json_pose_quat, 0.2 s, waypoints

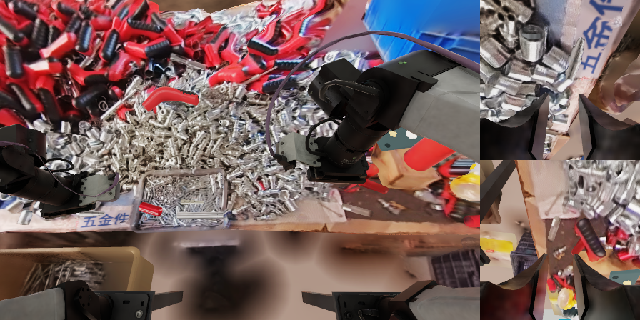R 253 -201 181, 0 5 -100, 100 -3 0, 28. L 227 420 79, 13 -1 -99, -97 -19 -12, 33. Camera 57 3 598, 49 1 -87, 0 -100 -1
{"right": {"position": [0.253, -0.201, 0.181], "rotation": [0.018, -0.716, -0.697, -0.015], "gripper": 0.028}, "left": {"position": [0.227, 0.420, 0.079], "rotation": [0.036, -0.770, 0.635, -0.053], "gripper": 0.033}}

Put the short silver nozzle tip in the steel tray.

{"right": {"position": [0.241, -0.215, 0.186], "rotation": [0.028, -0.703, -0.711, -0.012]}, "left": {"position": [0.222, 0.422, 0.068], "rotation": [0.018, -0.746, 0.665, -0.022]}}
